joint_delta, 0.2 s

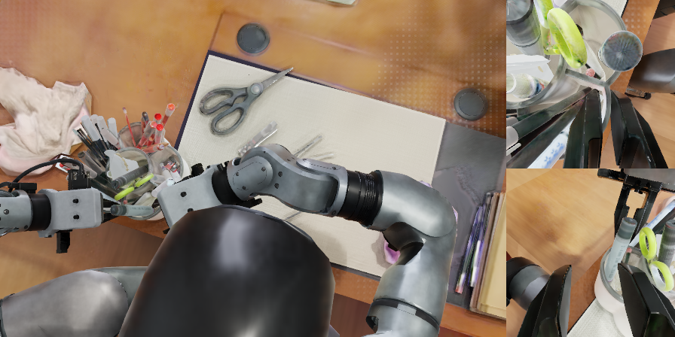R joints -83 -21 66 -19 44 29 45, 88 138 145, -55 66 -51, 74 67 7, 32. L joints 84 62 48 -28 -29 -21 -50, 68 231 81, 26 -56 -79, -92 -38 -4, 7. Camera 103 15 705, 16 5 -99, 33 -94 0

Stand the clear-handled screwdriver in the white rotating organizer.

R406466639431471611514500 L500500500500500500500498
